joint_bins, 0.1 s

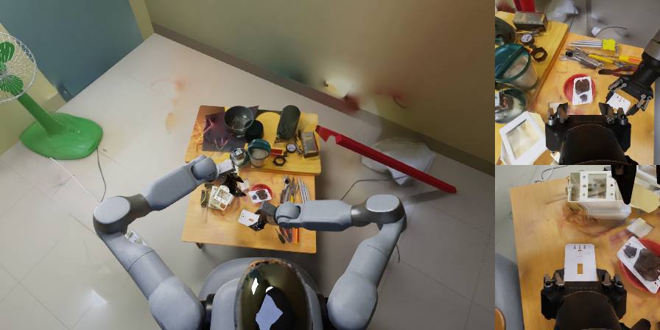R joints 13 54 -89 103 79 -27 11, 415 17 9, 21 46 -86, 91 -42 0, 66. L joints -27 -47 79 -90 -58 32 37, 520 55 141, 9 -50 -86, -98 -19 0, 66. Camera -20 40 1352, 48 0 -88, -2 -100 -1

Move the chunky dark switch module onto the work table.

132 120 130 133 130 129 123 65 128 128 128 128 128 128 128 162
